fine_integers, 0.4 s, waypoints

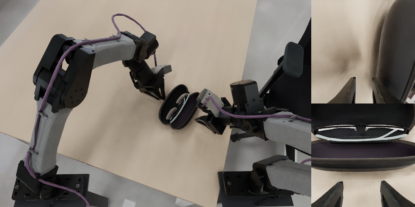R 219 -165 48, 36 57 -74, 84 -54 0, 41. L 301 -27 32, -35 -51 -79, -41 -67 62, 18. Camera -77 -2 727, 45 -1 -89, -2 -100 0
21898,-16469,4797,-23148,-12705,-8951,4072,30148,-2746,3185,24010,-6929,-2771,1760

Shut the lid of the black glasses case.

21732,-16325,4598,-23155,-12638,-8970,4005,30165,-2966,3467,23645,-6879,-2722,1836
